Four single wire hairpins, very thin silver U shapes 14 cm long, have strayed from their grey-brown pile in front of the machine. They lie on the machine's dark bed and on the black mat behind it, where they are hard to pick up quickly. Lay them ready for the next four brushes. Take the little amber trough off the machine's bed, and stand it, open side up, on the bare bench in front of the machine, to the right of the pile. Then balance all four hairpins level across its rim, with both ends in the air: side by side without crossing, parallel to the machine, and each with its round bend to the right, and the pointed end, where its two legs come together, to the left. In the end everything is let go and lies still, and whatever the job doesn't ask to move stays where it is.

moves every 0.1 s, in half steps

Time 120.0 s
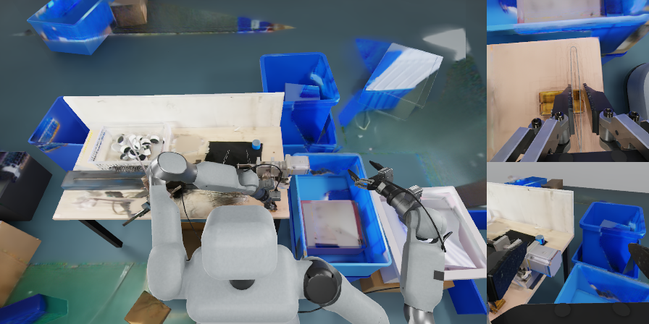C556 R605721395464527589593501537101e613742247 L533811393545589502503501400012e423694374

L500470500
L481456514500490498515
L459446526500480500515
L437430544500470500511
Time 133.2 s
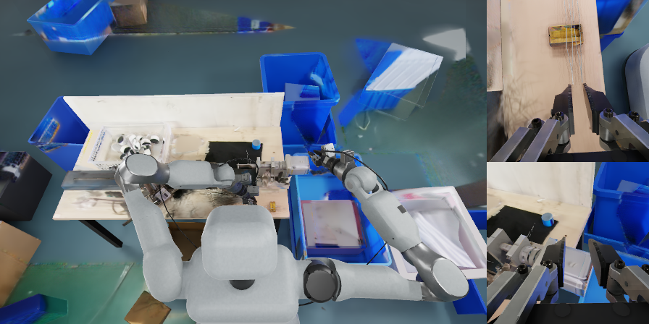C556 R566744429470556577594505533027e629712289 L504802395545589502502501400012e400684363

R406562575475502491500 L371472483
R408562573475504491500 L373472484
R410562574477504492500 L373472486
R410564574477504492500 L373470486e404502408
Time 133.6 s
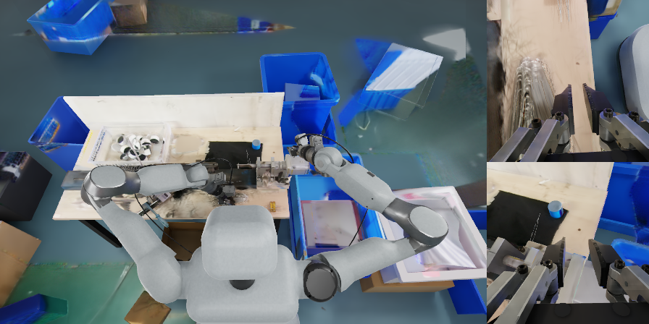C556 R545755444475570567595505530027e622698322 L478796393545589502501501400012e381680348

R413570572477506492500e411436648 L375470488e407516402
R415570572477506492500e396442641 L379470488
R423574569477506490500 L395472490
R423576569477508490500 L404476491
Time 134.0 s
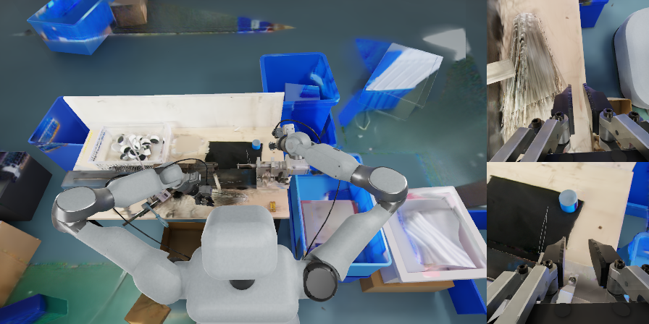C556 R526770457481582554596505526027e601689349 L454791390545589501501501400012e366683329

R426590555477508492500 L426480495e458528434
R427588551481508492500e375508588 L440484498e465530446
R434596540480510494500e376518574 L472488501
R434600536483508492500 L492494503
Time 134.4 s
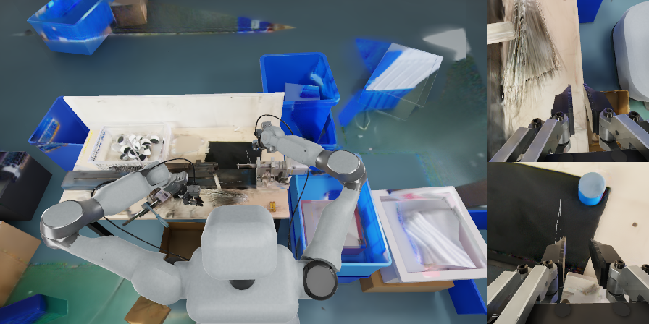C556 R509788466487590542598504520027e577692367 L445789390545589502502501400012e360687320

R449594525484508494500
R456584518486508495500
R471564513490506497500
R473552507492504497500
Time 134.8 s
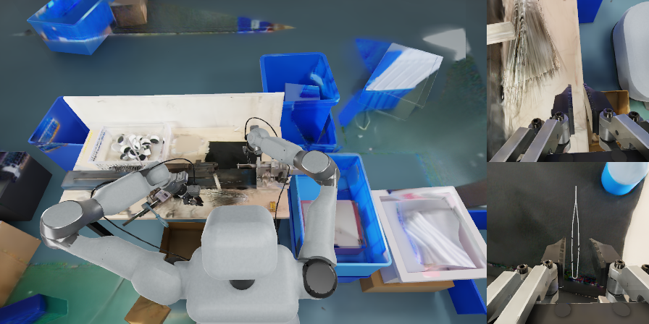C556 R500804469491594534599503516027e561702374 L445788389545589502502501400012e360687320

R489528505494504499500
R498510504
R506500505
hold
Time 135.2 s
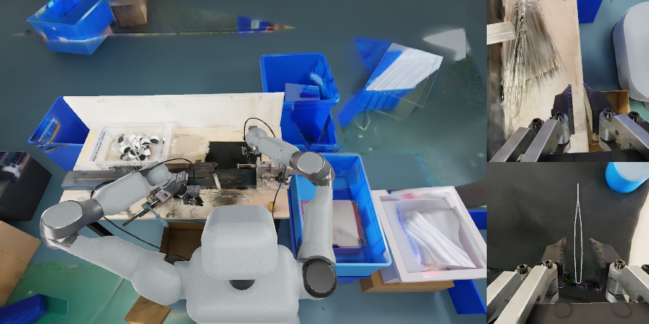C556 R499806469492594533599503515027e558704375 L445788389545589502502501400012e360687320

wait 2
R500526504500500500495
R499552508500498500495
R501554508500500498494
R505540509500502498494
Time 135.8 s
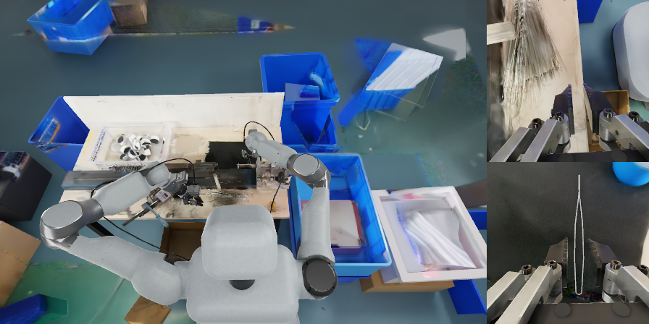C556 R499814470492594532599503516021e555709376 L445788389545589502502501400012e360687320

R503522510502500500495
R503518508
R503516506
R502514504
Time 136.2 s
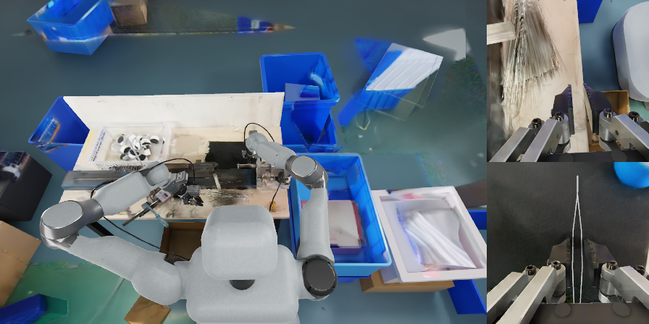C556 R499817472492594533599503516018e554712376 L445788389545589502502501400012e360687320

R500510500500500498495
R502510498500500498495
R500508496498500500494
R500508496498500500494
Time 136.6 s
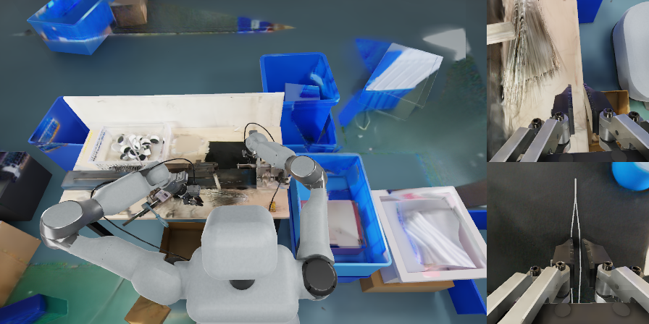C556 R499817473492594533599503515012e553712376 L445788389545589502502501400012e360687320

R498508496500500500495
R497508494500500500495
R499508494498500500495
R499506494498500500495
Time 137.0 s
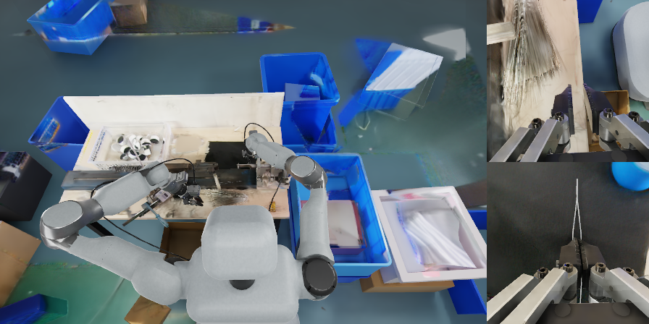C556 R499817473492594534599503515005e553712376 L445788389545589502502501400012e360687320

R499506494498500500495
R499504494
R498504496
R501496494500498500507
R501486494
R505466494
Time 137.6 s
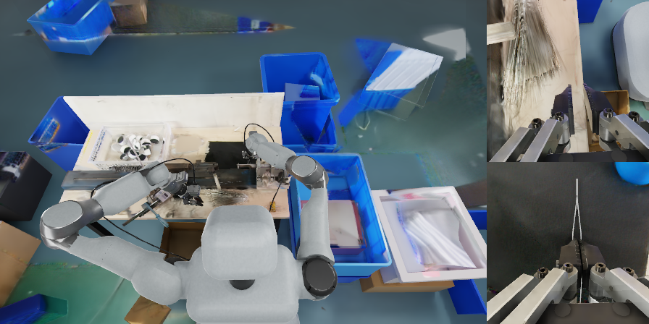C556 R499817470492594532599503516005e554711376 L445788389545589502502501400012e360687320

R510446499
R509452509
R501472512
R499488508
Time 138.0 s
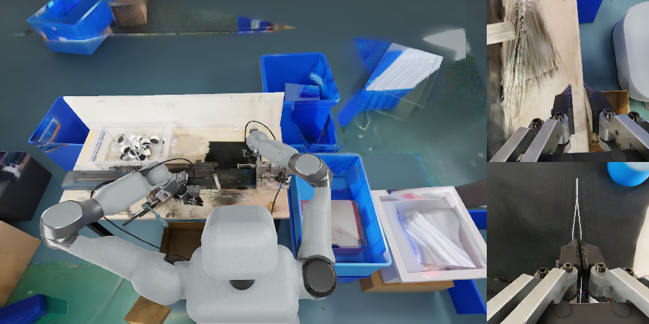C556 R500812470492594532599503516005e557708375 L445788389545589502502501400012e360687320

R501488510
R501488510
R503488510
R501488510
R501490508
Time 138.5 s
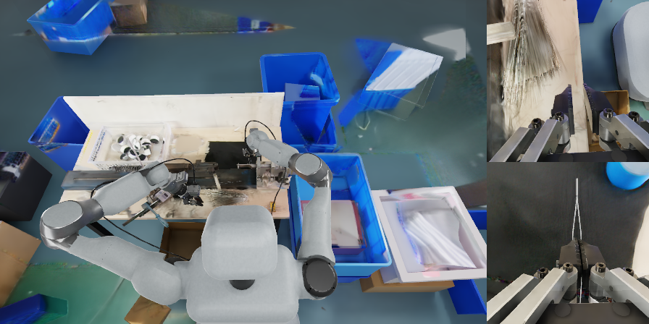C556 R500811470492594533599503516005e557707375 L445788389545589502502501400012e360687320

R502494504
hold
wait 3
R494472495502494500509
R487444491504488500500
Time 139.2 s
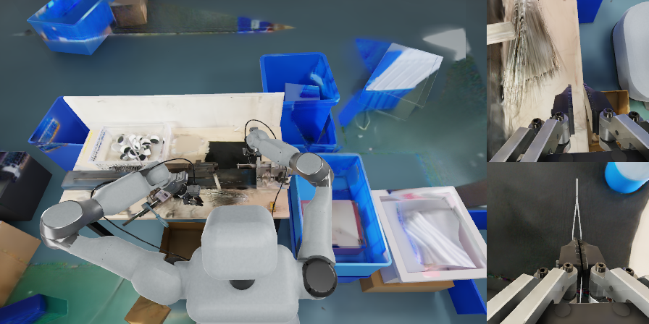C556 R500807470491594534598502518005e559704375 L445788389545589502502501400012e360687320

R478408478508478503500
R473390465510472503500
R475380449510466503500
R472380439508464503500
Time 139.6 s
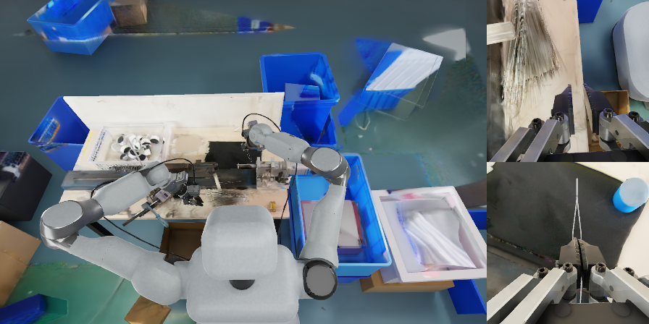C556 R496785464483591538593502538005e568689370 L445788389545589502502501400012e360687320

R479392424504462502500e533392455
R482402414500462500500e509370445
R511430409499464494500
R523452404499464494500
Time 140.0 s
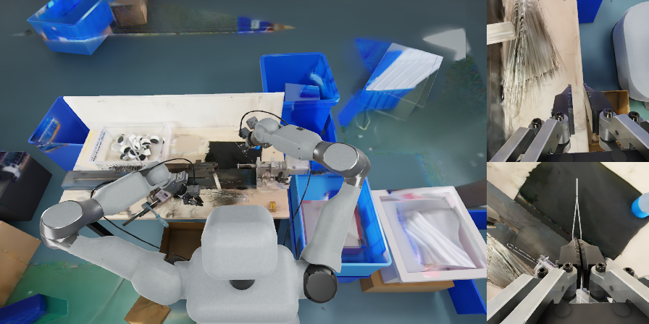C556 R492767448472590532579502561005e574670359 L445788389545589502502501400012e360687320

R543488392496462496500
R551508384496460498500e554456441
R563534388494460497500e548466444
R572544399496462496500
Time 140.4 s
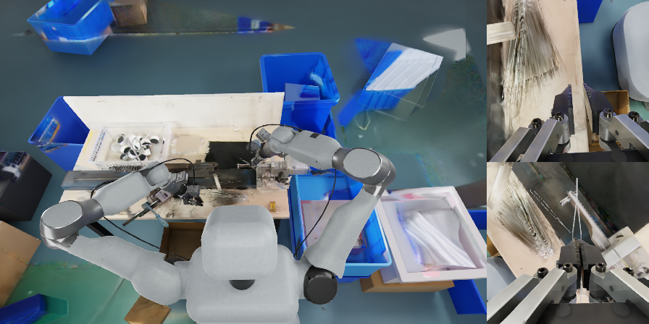C556 R502768427466591522557502582005e584662349 L445788389545589502502501400012e360687320

R583562410498464496500
R583570414498462496500e537498467
R582576422496464496500e524498478
R587578434499468494500
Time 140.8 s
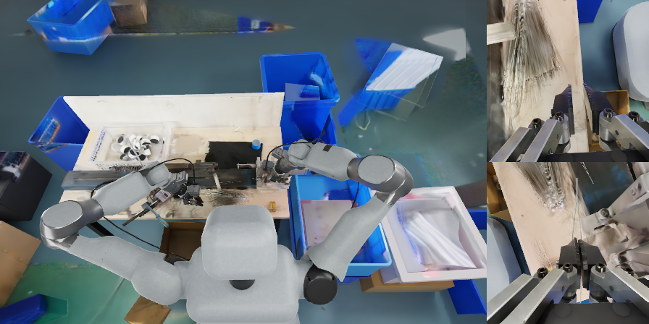C556 R518782412464592513532499595005e592663343 L445788389545589502502501400012e360687320

R590584444499468494500
R589590448497468494500
R582584462499474494500
R575576473498478496500
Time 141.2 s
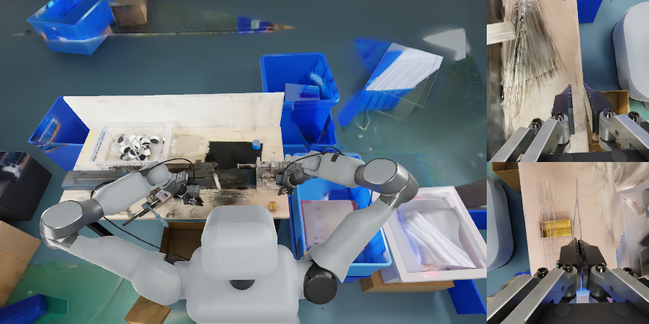C556 R533797403465593506510497599005e597669342 L445788389545589502502501400012e360687320

R558560480498482496500
R548550485500486496500e516528506
R525526488500492498500e512520501
R509510493
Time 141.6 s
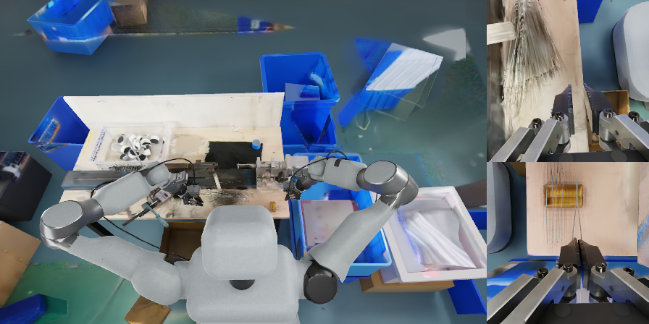C556 R540805401466594503502497600005e600673343 L445788389545589502502501400012e360687320

hold
hold
R472508495
R444512495
R449510491
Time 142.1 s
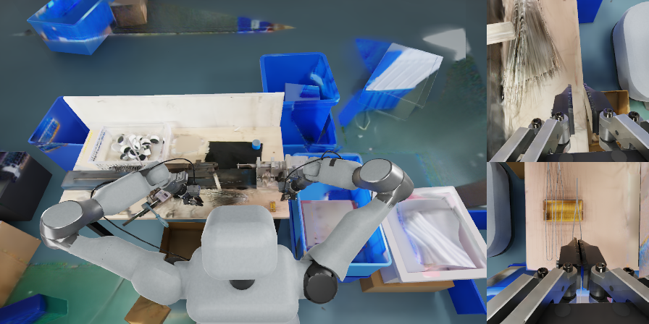C556 R534806401466594504502497600005e597673346 L445788389545589502502501400012e360687320

R461514490
R464518495
R463516492
R473514493
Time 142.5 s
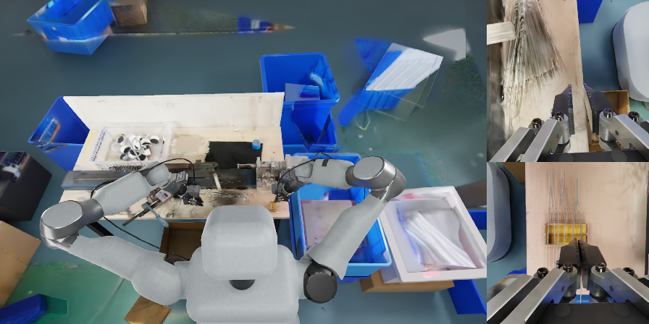C556 R527809400466594503501497600005e594674350 L445788389545589502502501400012e360687320

R482510494
R486510495
R488512497
R488512495
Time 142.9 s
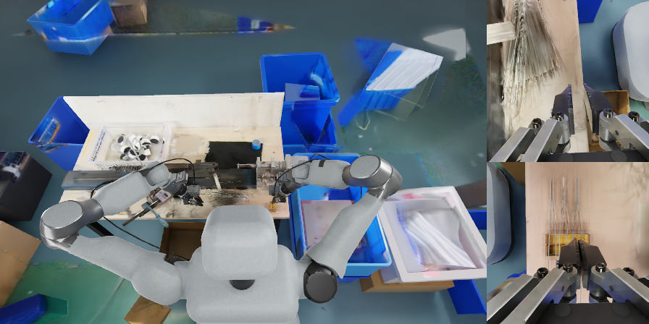C556 R524810400466594503501497600005e593675351 L445788389545589502502501400012e360687320

R488512497
R490510497
R496510498
R500510500
